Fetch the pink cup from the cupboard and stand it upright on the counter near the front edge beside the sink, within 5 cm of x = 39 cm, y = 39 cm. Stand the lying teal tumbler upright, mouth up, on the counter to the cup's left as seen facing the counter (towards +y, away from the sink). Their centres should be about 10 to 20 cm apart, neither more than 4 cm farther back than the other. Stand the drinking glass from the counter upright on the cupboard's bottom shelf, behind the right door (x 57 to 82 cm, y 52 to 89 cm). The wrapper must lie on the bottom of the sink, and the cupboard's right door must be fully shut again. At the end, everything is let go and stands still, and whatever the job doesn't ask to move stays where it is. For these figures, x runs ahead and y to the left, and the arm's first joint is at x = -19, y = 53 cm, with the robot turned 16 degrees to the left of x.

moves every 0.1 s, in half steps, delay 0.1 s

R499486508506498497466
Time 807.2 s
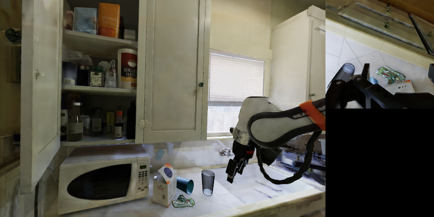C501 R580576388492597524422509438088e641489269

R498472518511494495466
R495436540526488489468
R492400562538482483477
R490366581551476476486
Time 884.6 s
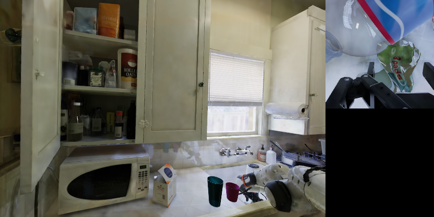C501 R678685499516596521457488589075e638582378

R495454493498500500500
R489424493
R482378484
R477342475494500501500
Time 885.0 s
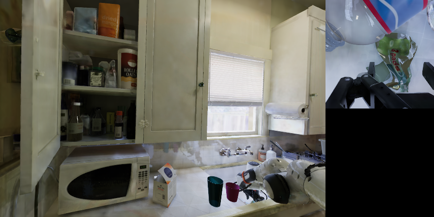C501 R679678500516596521458487590074e637573380

R470320462494498501500
R464314453494498501500
R457330442494496501500
R453350438494496503500
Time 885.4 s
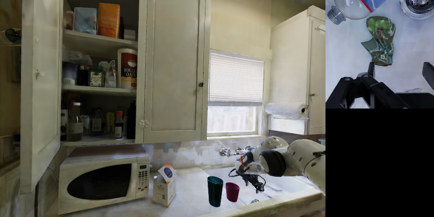C501 R676652501517596522459487590074e633548381

R455382438494494501500
R459404444496494501500
R469434454496494500500
R476454463496494500500
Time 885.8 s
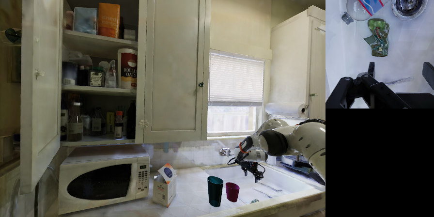C501 R671632496516596522460486590074e628529376

R487476474496494498500
R492490483496494498500
R497500490497494496500
R499502494497494496500
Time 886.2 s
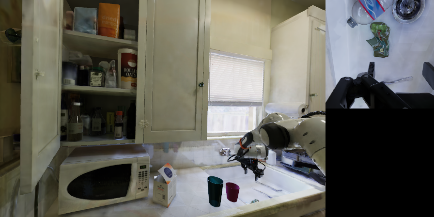C501 R669628493515597521460486591074e627522373

R499500496499494496500
R498498498499494496500
R498498500499494496500
hold
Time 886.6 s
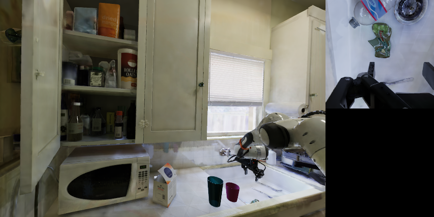C501 R668628492515597520459487590074e627522373

hold
hold
hold
hold
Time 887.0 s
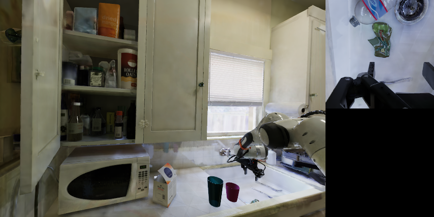C501 R668628492516597520457488590074e626522373

hold
hold
hold
hold
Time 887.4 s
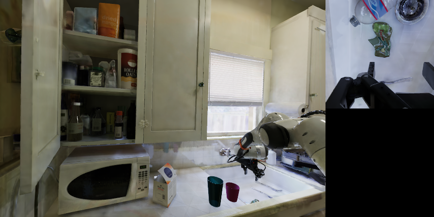C501 R668628492516597520457488590074e626522373

hold
hold
hold
hold
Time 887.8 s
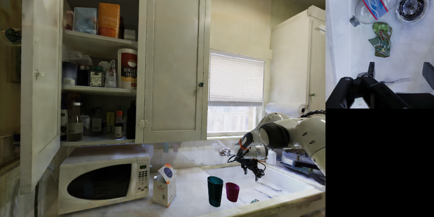C501 R668628492516597520457488590074e626522373

hold
hold
hold
hold
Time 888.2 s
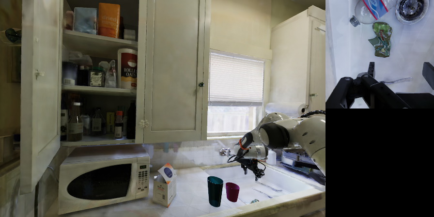C501 R668628492516597520457488590074e626522373

done
